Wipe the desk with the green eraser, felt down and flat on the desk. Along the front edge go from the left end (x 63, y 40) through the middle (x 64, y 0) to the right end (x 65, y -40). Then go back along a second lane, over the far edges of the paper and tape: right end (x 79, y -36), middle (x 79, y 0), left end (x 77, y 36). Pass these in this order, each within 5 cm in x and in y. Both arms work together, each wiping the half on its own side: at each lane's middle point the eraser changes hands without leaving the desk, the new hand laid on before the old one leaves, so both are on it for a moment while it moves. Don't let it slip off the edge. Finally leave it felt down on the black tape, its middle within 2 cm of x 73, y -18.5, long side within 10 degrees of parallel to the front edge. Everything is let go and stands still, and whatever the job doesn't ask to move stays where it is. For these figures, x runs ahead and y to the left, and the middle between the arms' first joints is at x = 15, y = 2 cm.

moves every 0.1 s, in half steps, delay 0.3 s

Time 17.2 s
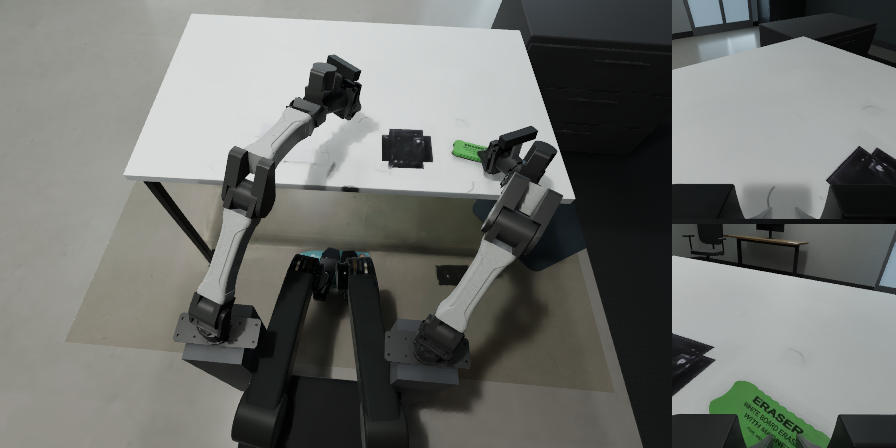C560 R610707440471522593594491532019 L519687459564536568573497432018

R447590541469514515500 L498508522507498501500
R434590530471512514500 L498508522507498501500
R417590516471508514500 L497506520507498501500
R408592503471504514500 L496500518507498501500
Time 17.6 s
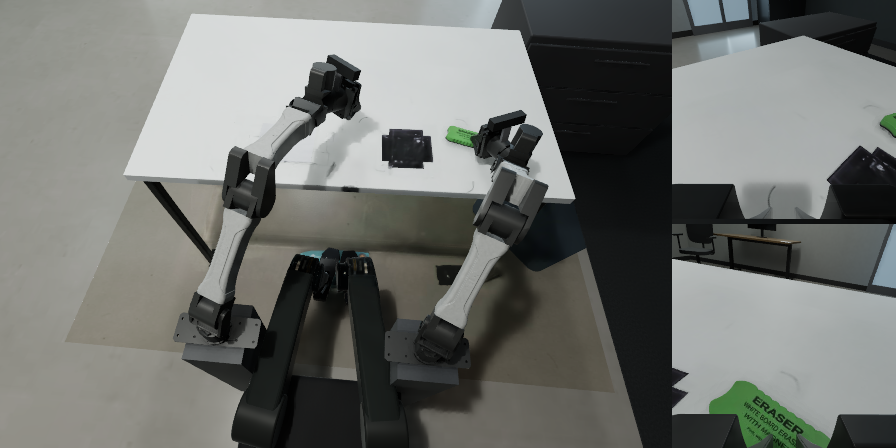C560 R606707452475523594596491528019 L519688459564536568573497432018

R401592495471502514500 L496490514506498499500
R397592488471500514500 L497482511508498498500
R390592483468498513500 L499482507506498499500
R385592479467496514500 L501490502
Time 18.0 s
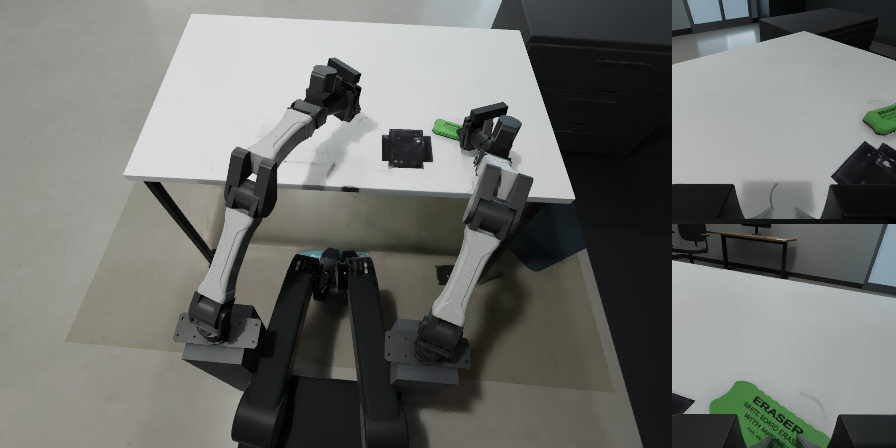C560 R595707458476523595596491526019 L519691461564537568573498432018

R381594479467492514500 L501494497
R381594479466490512500 L501496497
R387592478466490512500 L503496496
R388594475465488511500 L503498496
